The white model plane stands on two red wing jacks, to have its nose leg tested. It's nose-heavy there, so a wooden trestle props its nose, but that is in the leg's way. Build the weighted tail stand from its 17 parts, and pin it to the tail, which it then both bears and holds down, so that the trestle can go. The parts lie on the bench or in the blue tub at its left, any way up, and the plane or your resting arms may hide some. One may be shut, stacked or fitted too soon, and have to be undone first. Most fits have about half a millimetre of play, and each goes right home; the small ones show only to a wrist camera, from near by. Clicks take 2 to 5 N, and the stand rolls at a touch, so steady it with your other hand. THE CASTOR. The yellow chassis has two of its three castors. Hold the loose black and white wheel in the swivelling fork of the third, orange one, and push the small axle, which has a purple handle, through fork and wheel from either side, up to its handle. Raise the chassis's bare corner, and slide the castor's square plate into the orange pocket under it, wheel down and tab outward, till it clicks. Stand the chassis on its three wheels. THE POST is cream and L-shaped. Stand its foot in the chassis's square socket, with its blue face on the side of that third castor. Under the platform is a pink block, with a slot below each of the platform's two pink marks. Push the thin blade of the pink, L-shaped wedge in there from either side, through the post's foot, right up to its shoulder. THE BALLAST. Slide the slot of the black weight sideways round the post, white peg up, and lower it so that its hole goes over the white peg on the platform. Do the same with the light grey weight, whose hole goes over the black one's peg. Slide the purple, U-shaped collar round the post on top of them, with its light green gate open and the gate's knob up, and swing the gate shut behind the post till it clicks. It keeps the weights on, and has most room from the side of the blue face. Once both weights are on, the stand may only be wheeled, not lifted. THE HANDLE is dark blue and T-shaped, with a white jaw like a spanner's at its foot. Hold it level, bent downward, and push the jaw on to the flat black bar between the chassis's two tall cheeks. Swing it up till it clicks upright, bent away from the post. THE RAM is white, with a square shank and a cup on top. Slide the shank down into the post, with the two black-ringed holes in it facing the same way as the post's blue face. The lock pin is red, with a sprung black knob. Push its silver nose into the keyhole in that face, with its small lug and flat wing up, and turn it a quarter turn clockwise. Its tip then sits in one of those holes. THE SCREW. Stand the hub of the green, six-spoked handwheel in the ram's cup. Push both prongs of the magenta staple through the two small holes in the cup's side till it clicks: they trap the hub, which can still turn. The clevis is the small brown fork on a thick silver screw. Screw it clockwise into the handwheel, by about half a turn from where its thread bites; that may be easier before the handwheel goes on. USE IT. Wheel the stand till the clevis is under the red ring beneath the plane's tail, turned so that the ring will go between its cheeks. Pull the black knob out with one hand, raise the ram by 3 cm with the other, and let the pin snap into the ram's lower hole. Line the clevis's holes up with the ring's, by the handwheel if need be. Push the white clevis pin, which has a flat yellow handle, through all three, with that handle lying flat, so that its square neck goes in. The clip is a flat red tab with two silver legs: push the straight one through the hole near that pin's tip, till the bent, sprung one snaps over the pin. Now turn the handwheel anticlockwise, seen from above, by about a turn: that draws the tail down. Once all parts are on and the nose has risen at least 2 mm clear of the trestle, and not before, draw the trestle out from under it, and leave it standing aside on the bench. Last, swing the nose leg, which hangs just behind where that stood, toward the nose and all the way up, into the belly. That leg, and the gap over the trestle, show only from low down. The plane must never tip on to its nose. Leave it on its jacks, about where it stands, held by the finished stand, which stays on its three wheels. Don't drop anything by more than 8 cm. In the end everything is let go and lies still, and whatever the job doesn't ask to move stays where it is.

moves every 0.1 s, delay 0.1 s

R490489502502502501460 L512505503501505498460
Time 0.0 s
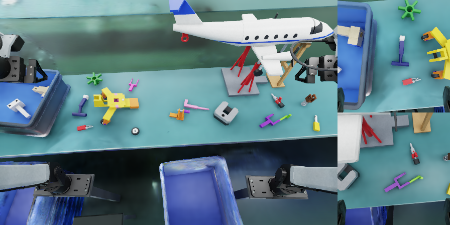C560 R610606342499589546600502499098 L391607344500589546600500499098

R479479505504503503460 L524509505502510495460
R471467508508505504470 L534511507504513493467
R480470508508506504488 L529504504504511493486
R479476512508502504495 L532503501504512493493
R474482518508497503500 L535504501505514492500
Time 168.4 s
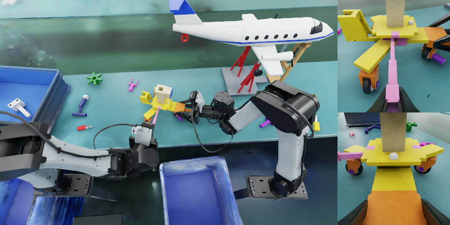C560 R509666350405519526526500596050 L483660324525533591596500473010

hold
hold
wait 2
L501499500500500499509
L502498501
L502499501
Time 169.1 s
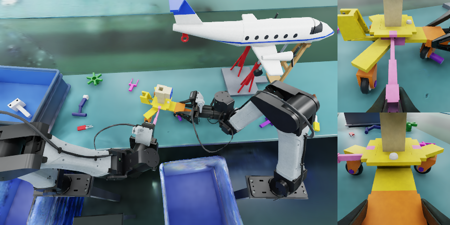C560 R509666350405519526526500596050 L483660324526533591596499473010

L502498502
L502498502
L502498503
L503498503
L503498503
L503498503
L503497503
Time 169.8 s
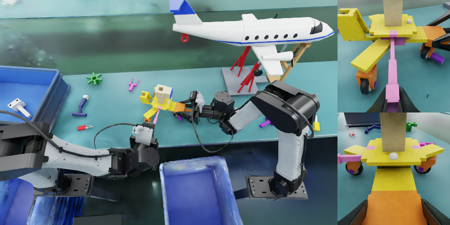C560 R509666350405519526526500596050 L483660325526534591596500473010

L503496503
L503497503
L503497504
L503497504
L502497503
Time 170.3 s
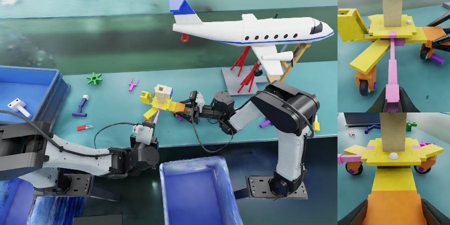C560 R509666350405519526526500596050 L484660325526534590596499472010

L502496503
L502496503
L502496502
L502497502
L501498501
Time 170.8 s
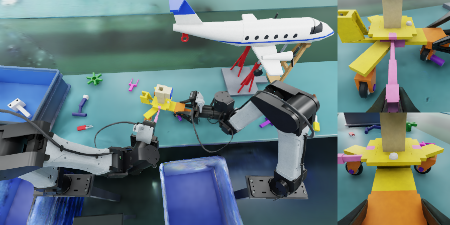C560 R509666350405519526526500596050 L484660326526534590596499472010

hold
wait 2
L501499503
L502499506
L502499508
L503500509
